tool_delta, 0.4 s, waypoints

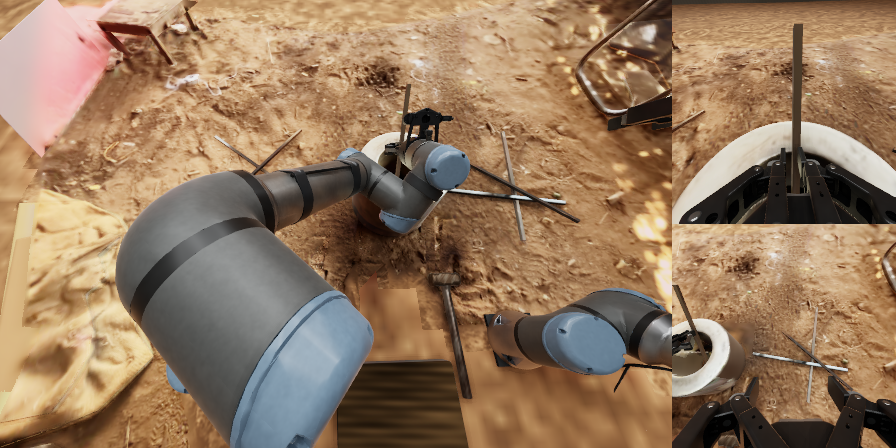R 565 321 350, -4 87 49, 100 2 4, 87. L 201 539 497, -2 64 77, 100 0 2, 18. Camera 749, 1 91 40, 100 -1 0

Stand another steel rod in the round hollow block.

L530424450491489508501
